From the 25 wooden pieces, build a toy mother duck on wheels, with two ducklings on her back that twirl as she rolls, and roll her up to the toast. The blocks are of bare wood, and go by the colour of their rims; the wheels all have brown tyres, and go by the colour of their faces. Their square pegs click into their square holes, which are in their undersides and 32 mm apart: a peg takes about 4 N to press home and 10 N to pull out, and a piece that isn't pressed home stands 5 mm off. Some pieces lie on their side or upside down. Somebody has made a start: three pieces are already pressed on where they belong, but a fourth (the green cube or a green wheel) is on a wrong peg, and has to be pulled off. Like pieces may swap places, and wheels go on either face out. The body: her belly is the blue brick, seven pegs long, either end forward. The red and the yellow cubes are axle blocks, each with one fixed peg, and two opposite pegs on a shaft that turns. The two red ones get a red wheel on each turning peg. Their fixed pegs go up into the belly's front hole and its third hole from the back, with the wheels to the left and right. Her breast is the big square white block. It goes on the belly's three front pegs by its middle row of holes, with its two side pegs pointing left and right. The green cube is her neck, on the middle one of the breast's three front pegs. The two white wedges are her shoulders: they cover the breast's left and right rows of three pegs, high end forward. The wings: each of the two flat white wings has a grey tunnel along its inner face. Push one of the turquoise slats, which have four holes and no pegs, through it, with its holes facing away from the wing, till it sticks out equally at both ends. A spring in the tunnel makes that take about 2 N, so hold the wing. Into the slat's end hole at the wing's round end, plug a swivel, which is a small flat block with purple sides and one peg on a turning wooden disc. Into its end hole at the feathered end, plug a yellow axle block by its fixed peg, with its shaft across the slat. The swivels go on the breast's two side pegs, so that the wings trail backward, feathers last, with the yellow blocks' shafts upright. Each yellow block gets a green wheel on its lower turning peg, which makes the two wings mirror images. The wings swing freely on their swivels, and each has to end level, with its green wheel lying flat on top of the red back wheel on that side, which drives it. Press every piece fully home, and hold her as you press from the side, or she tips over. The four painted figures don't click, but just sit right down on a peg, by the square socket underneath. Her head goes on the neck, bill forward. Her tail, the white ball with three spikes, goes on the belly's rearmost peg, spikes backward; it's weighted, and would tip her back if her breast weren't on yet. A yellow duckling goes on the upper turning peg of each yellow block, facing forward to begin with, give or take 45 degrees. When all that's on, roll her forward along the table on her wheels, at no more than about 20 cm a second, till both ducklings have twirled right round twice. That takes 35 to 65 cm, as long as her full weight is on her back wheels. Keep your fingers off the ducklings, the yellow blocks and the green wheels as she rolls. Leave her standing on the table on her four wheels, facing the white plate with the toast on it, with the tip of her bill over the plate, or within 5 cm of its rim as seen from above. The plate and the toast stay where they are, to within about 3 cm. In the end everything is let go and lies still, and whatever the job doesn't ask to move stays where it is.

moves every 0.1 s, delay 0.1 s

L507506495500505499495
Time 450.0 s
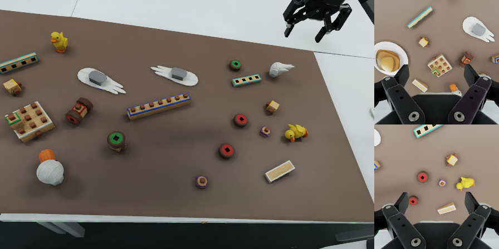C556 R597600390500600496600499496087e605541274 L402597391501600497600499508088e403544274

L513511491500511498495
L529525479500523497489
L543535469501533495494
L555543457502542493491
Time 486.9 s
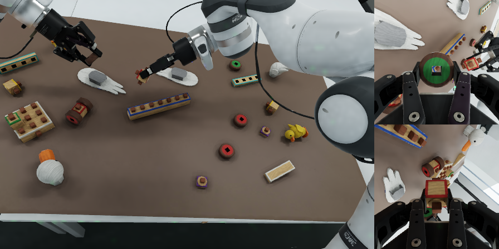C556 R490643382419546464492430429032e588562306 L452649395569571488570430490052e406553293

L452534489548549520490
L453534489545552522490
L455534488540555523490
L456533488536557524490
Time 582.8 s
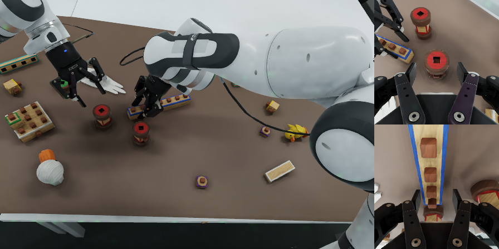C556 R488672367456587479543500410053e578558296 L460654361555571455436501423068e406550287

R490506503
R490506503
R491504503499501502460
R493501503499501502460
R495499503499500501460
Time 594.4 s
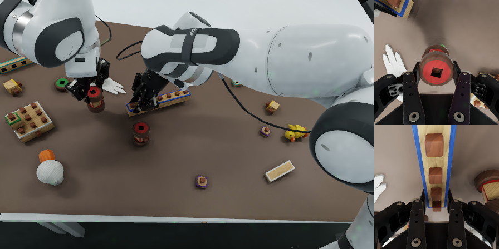C556 R485668368455587479543500410032e577557296 L456657368499600500431500427052e412543268

L497499513499556498490
L498500511500546498490
L500503507500529499490
L502507504500517499490
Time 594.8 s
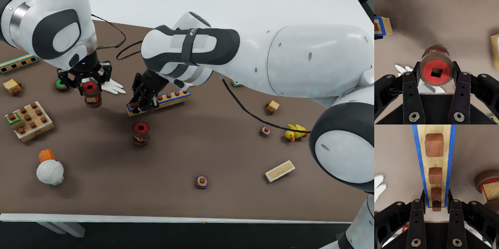C556 R485668368455587479543500410032e577557296 L454657372500600500405500470052e412543270

L502513502500509499490
L502518502500505499490
L503519503500504499490
L502518504501503499490
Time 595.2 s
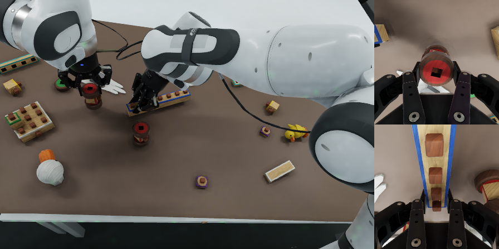C556 R485668368455587479543500410032e577557296 L455660371501600498403500475052e412544272

L502513504502503499490
L501508504502502499490
L501505503502502500490
L500503503503502500490
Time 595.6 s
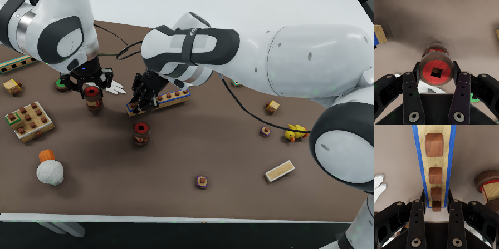C556 R485668368455587479543500410032e577557296 L455662371501600497403500475052e412544274

L500503503503502500490
L500503503503502500490
L500503501502502500490
L500503500
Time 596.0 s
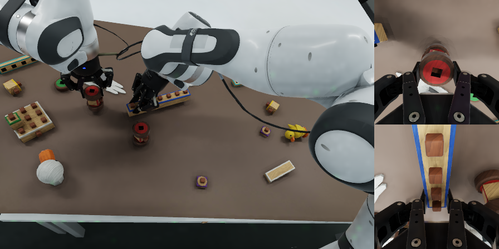C556 R485668368455587479543500410032e577557296 L455662372501600499403501476052e412544274

L500502499
hold
hold
hold
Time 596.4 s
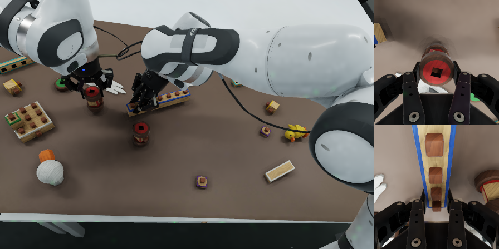C556 R485668368455587479543500410032e577557296 L455663372501600500403501477052e412544274

hold
hold
hold
hold
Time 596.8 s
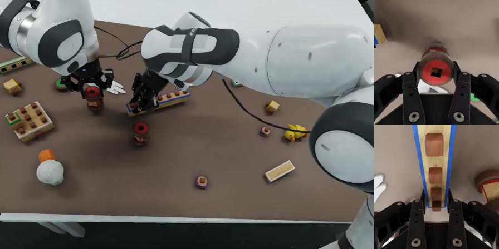C556 R485668368455587479543500410032e577557296 L455663372501600500403501477052e412544274

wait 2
L500502500
L499505500
L499506500
L499509501
L500511501
L501510501
L501509501
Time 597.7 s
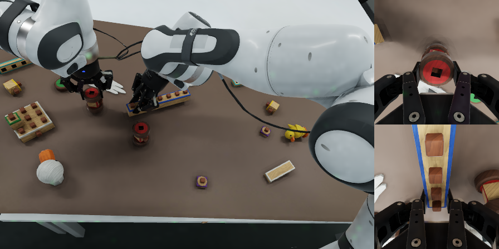C556 R485668368455587479543500410032e577557296 L455665372501600500403501477052e412545274

L501506502
L501505502
L501504502
L501503502
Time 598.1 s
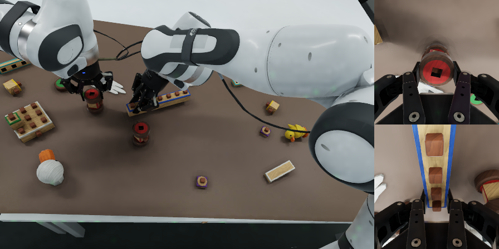C556 R485668368455587479543500410032e577557296 L455666372501600500403501478052e412545275

L501503501
L501502501
L501501501
hold
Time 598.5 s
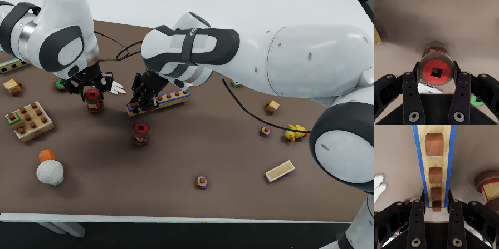C556 R485668368455587479543500410032e577557296 L455667372501600500403501478052e412545276

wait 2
L500500500
L500500500500500500516
L500500500500500500516
L500500500500500500516
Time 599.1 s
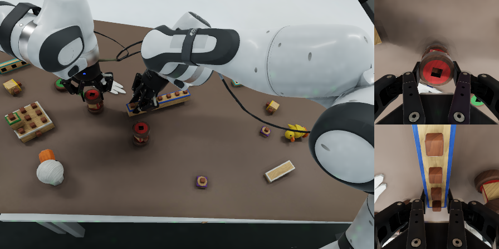C556 R485668368455587479543500410032e577557296 L455667372501600500403501478055e412545276

L500500500500500500512
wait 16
L500496500
L500491500
L499479500
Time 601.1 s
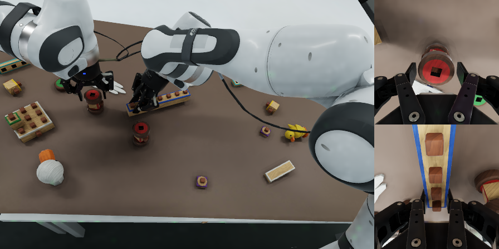C556 R485668368455587479543500410032e577557296 L455666372501600500403501478068e412545275

L499468498
L497462496498490498491
L496459493497480496491
L495470491495462491486
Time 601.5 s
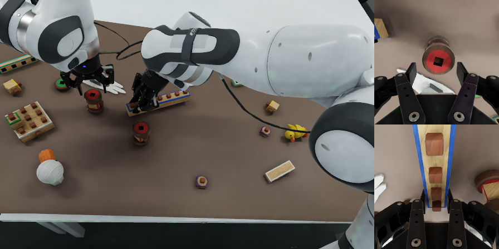C556 R485668368455587479543500410032e577557296 L455659374501600501404501471059e412544274

L495482490493449487494
L494493490490439484500
L494501489488434483500
L494503489486432483500
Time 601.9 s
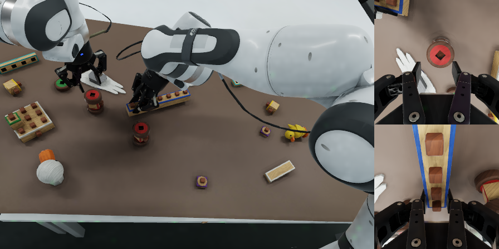C556 R485668368455587479543500410032e577557296 L453656375514599497436507424053e410543272

L495503490484432484500
L495502490482432484500
L495501491480432485500
L495500491477433485500
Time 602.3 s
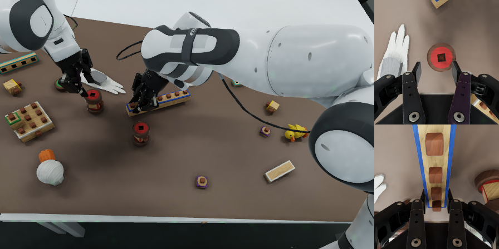C556 R485668368455587479543500410032e577557296 L452659374530595495501495400053e409543272

L495500492474434485500
L495500493471436485500
L496500493469437485500
L497501493465438484500
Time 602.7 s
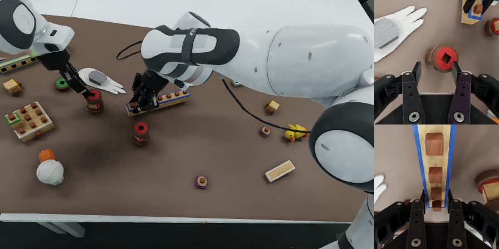C556 R485668368455587479543500410032e577557296 L450660373545589496560466427053e407544273

L498502494463440484500
L498503495460442484500
L498503497458443484500
L499502497455445484500
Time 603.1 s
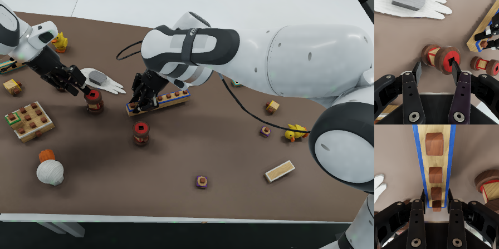C556 R485668368455587479543500410032e577557296 L448662372559581494580441492053e405544275

L499501498453446484500
L499500499451449484500
L500499501450450484500
L500499504448453484500
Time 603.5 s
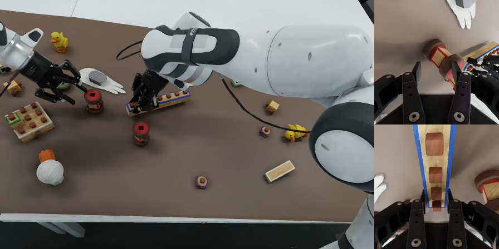C556 R485668368455587479543500410032e577557296 L446665370571570492558447562053e403546280

L500499505447454484500
L500498507452460484500
L501496508457466485500
L504495508471476488500
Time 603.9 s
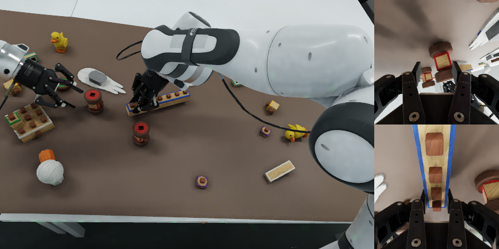C556 R485668368455587479543500410032e577557296 L444667369582557492519486597053e401549285

L507493509482484491500
L513494508492490493500
L518495507496494494500
L519495506499495494500
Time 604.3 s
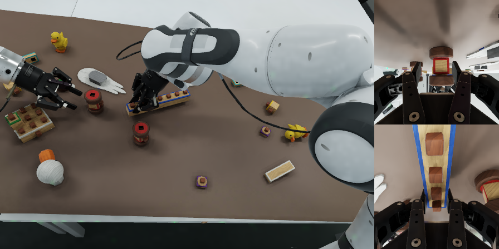C556 R485668368455587479543500410032e577557296 L445669370584554493508500600053e400550288

L520496506500496495500
L516496506500496495500
L512495507500496496500
L509495508501496496500
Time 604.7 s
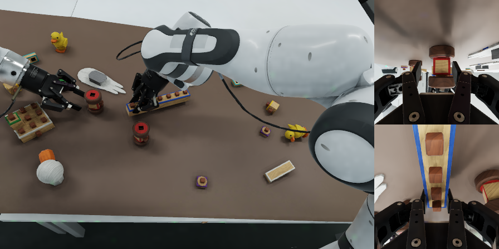C556 R485668368455587479543500410032e577557296 L448669369585552492509501600053e400551289

L508494508501496497500
L507493508501496497500
L507493508501496497500
L506494507501497497500
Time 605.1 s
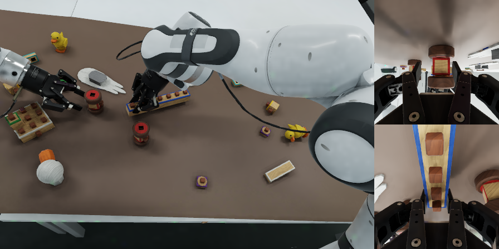C556 R485668368455587479543500410032e577557296 L449669370586551493507501600053e400551289

L504496505
L502498502
hold
hold
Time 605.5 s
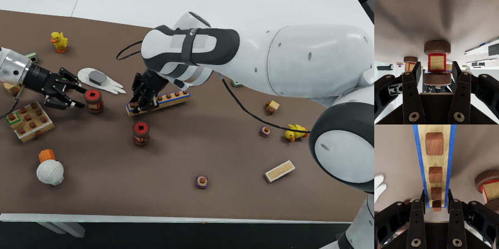C556 R485668368455587479543500410032e577557296 L450668371587549495505501600053e400551289

hold
hold
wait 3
L504503499
L509505499
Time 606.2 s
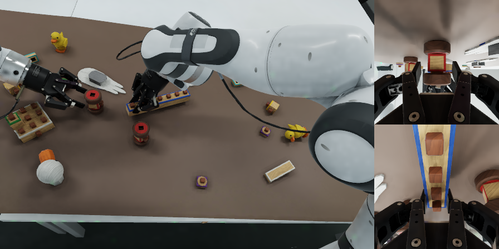C556 R485668368455587479543500410032e577557296 L450668372587549495505500600053e400551289

L509506499
L510507498
L509508498501500500500
L508508498
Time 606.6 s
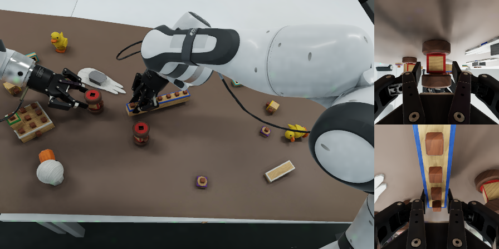C556 R485668368455587479543500410032e577557296 L453669372587549495505500600053e401551290

L506507498
L506507497
L507507497
L506506497
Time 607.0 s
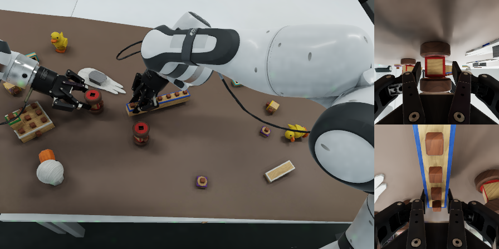C556 R485668368455587479543500410032e577557296 L455670372587549496505499600053e401552291

L505506497
L504505497
L502504497
L501503497
